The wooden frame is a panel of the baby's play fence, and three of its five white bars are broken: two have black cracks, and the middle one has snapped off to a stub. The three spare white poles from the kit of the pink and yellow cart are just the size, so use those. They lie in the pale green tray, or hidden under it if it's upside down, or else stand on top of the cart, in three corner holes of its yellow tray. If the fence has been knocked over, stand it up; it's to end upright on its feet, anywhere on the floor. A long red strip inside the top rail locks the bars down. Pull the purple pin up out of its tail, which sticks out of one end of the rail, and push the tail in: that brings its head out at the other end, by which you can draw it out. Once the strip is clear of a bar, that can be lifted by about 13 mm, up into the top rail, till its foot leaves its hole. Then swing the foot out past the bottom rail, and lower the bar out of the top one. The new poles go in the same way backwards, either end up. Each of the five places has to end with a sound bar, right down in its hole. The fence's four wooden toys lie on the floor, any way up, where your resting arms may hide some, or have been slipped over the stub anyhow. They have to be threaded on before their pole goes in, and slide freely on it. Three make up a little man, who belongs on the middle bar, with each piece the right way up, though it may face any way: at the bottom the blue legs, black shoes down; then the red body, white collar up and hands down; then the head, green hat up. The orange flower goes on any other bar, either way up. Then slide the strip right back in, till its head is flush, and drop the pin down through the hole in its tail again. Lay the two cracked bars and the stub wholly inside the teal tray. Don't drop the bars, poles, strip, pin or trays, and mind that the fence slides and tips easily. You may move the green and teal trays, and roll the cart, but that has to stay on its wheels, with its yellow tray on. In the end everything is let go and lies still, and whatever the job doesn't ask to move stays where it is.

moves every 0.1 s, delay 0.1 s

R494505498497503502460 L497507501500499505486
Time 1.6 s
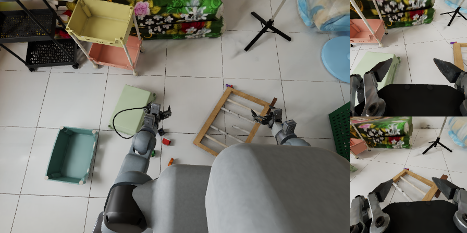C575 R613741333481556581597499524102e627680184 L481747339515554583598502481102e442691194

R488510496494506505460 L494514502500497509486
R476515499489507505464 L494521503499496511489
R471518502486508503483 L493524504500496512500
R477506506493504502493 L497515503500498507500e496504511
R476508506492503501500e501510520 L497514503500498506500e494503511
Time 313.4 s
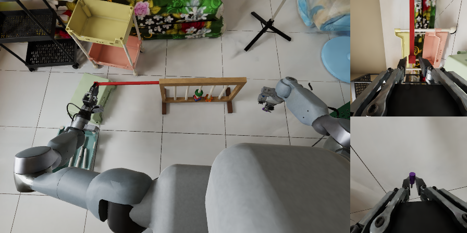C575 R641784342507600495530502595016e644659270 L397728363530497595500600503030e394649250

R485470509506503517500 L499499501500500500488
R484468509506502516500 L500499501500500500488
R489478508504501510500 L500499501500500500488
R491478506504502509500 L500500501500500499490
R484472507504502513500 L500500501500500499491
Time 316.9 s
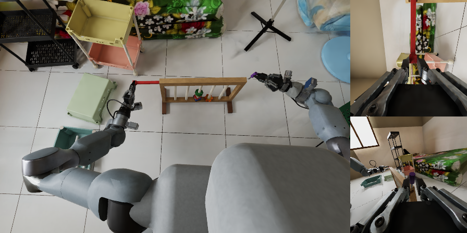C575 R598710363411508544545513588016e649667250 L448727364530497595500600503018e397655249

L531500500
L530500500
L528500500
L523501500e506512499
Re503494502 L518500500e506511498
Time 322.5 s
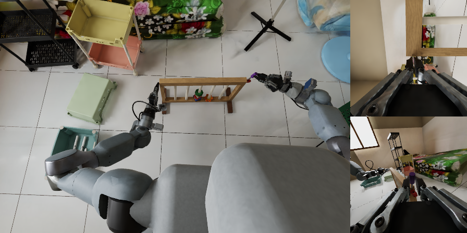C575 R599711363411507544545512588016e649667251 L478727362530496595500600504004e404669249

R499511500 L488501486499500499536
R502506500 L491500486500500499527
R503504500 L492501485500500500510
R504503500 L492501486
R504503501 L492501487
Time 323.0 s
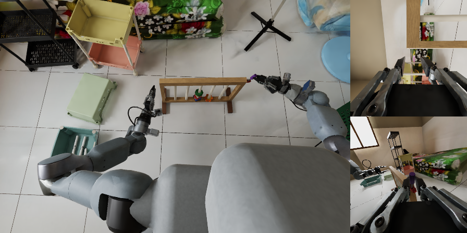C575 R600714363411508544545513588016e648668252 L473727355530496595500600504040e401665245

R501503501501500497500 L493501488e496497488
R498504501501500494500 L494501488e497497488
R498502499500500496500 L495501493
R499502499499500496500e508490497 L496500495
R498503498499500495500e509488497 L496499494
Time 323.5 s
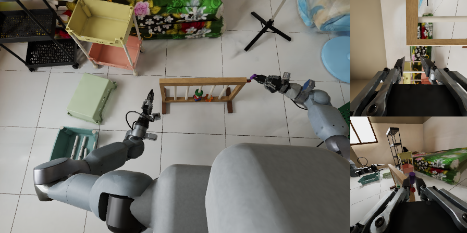C575 R599715363411512545546509588016e649666252 L471728350530497595500600503040e400664242

R497504498500500494500 L495500493
R496505498500500490500 L496500496
R495505498500500487500 L497500498
R495502498500499488500 L498500499
R496503499500499490500 L498500499
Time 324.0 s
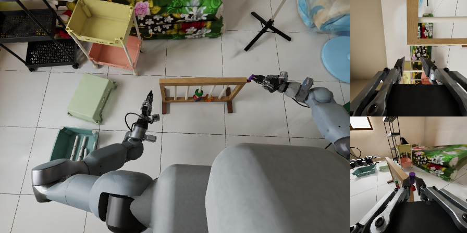C575 R597717363414526545547502588016e654660249 L470727349530497595500600504040e399663241

R498502499500500495500 L498500500
L498500500e500501495
L498500500e500501495
hold
hold
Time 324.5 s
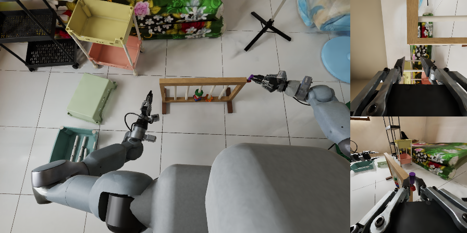C575 R597717363416531545547498588016e656658248 L469727349530497595500600504040e399663240

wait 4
R499503500
R499506500
R499509500
R500511500
R500508500499499499519
R500504500499499499519
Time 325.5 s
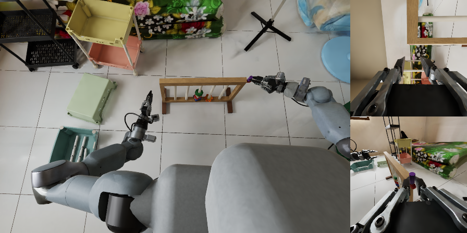C575 R597720363416532545547499588017e655659248 L469727348530497595500600504040e399663240

R500499502500500500515
hold
hold
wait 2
R508495497
R515491493
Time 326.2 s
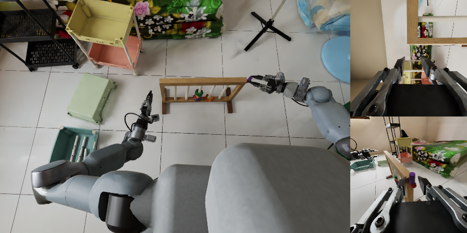C575 R597720362416532544546499589034e655659248 L469727348530497595500600504040e399663240

R518490491
R509494494
R505495495
R506494494
R509494494
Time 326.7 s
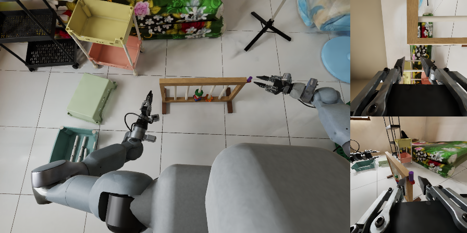C575 R603717360416532544547499588034e657656246 L469727348530497595500600504040e399663240

R507495495
R505496496
R505496496
R505496496
R504496496
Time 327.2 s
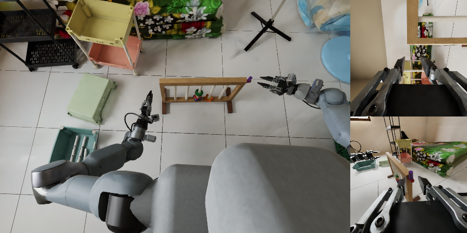C575 R606715358416532544547499588034e658654244 L469727348530497595500600504040e399663240

R502497497
R500499498
hold
hold
hold
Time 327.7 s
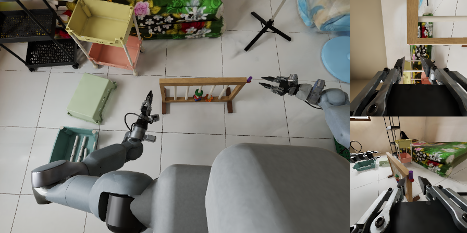C575 R607714357416532544547499588034e659654243 L469727348530497595500600504040e399663240

hold
hold
hold
hold
hold
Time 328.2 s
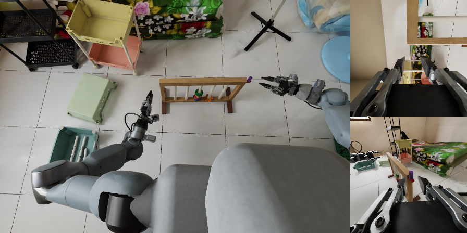C575 R607714357416532544546499589034e659654243 L469727348530497595500600504040e399663240

hold
hold
hold
hold
hold
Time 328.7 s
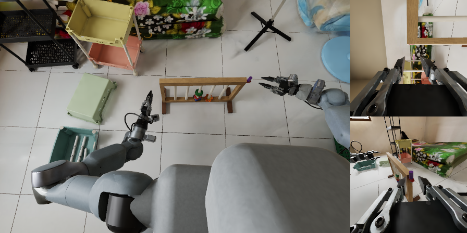C575 R607714357416532544546499589034e659653243 L469727348530497595500600504040e399663240

done
